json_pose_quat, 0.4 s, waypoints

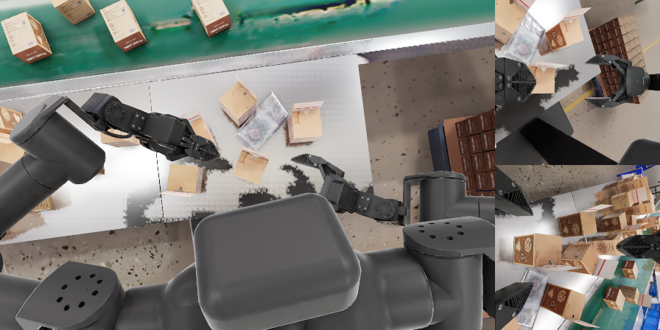R 173 -77 169, 37 73 -57, 89 -45 0, 91. L 242 80 241, -32 -63 -70, -89 45 0, 0. Camera 159 6 994, 6 0 -100, -13 -99 -1
{"right": {"position": [0.173, -0.077, 0.169], "rotation": [0.244, -0.755, -0.466, -0.393], "gripper": 0.091}, "left": {"position": [0.242, 0.080, 0.241], "rotation": [0.328, 0.484, -0.786, 0.200], "gripper": 0.000}}

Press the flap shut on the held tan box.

{"right": {"position": [0.172, -0.079, 0.172], "gripper": 0.092}, "left": {"position": [0.244, 0.083, 0.243], "rotation": [0.325, 0.482, -0.788, 0.203]}}
